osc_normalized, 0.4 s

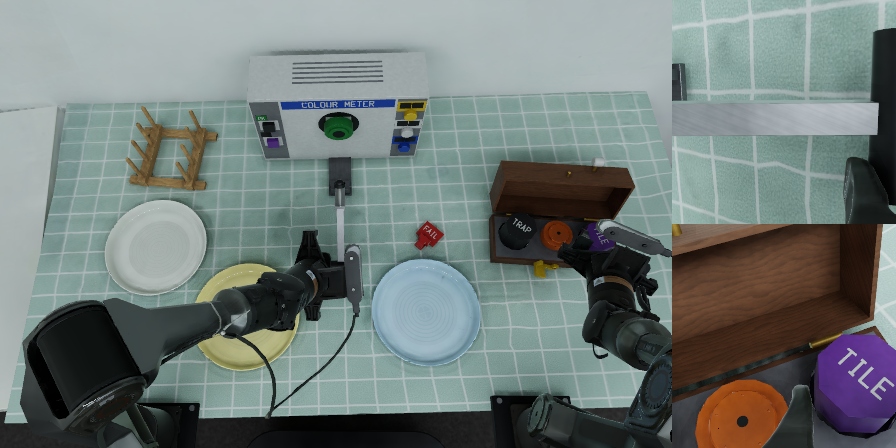R 280 -431 81, 73 -37 -58, -46 -89 0, 61. L 262 32 40, 49 -23 -84, -87 -1 -50, 18. Camera 3 -5 858, 38 2 -92, 0 -100 -2

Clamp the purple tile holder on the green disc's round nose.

[0.054, -0.036, -0.088, 0.010, 0.004, -0.011, -0.25, 0.000, 0.003, 0.000, 0.000, 0.000, 0.000, 1.00]
